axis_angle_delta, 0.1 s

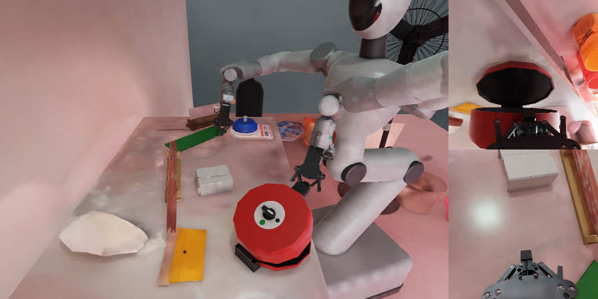R 463 -260 115, 31 54 -78, 95 -26 20, 0. L 346 214 134, 40 29 -87, -58 82 1, 0. Camera 762 745 646, -25 -82 -51, -95 30 -1

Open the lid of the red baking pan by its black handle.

right position: 2.2 2.3 -0.2; rotation: 0.07 -0.38 0.92 2.7
left position: 1.6 0.5 2.6; rotation: -0.41 -0.70 0.58 0.6
